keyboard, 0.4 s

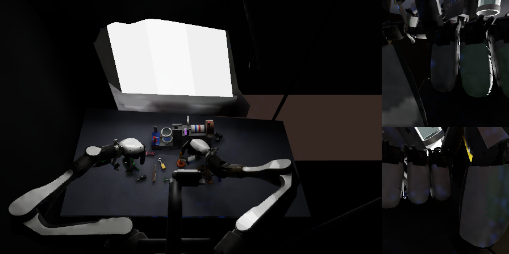R -30 1046 539, -96 22 -17, 19 6 -98, 9, tips 30 90 67, 32 55 71, 19 75 5, 35 73 -7, 50 72 -24. L -221 979 455, 60 67 -45, 53 9 84, 25, tips 39 -103 66, 38 -53 68, 19 -76 8, 34 -74 -5, 46 -74 -24. Camera 1137, 1 82 57, 100 -2 0

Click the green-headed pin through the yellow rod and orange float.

R> f1 x9 L> d52 f53 s15 k3 q20 j2 z7
